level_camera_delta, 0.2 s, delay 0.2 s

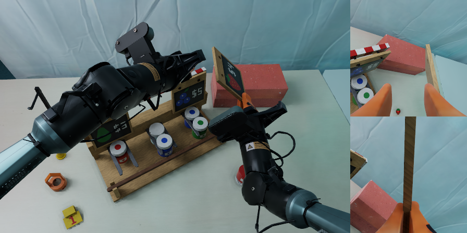R 162 470 398, 0 3 100, 70 -71 2, 7. L 14 376 404, 47 49 73, 78 -62 -9, 35. Camera 746, 0 80 60, 100 0 0

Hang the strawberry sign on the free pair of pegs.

R500500500500500500493 L532499500494495491499
